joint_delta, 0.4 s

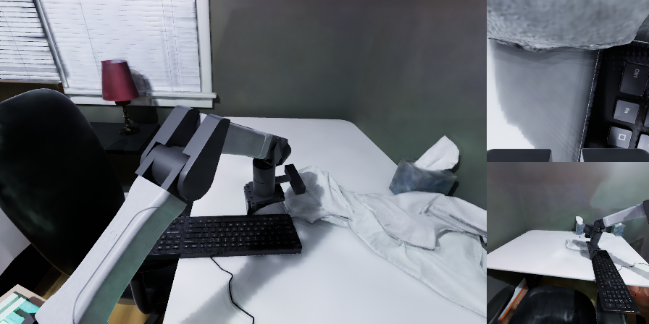R joints -13 146 119 -51 -3 43, 499 -78 13, 22 1 -98, -81 -56 -19, 0. Camera -14 -252 507, 80 31 -51, 37 -93 3

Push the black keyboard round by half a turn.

R448458425421533577500
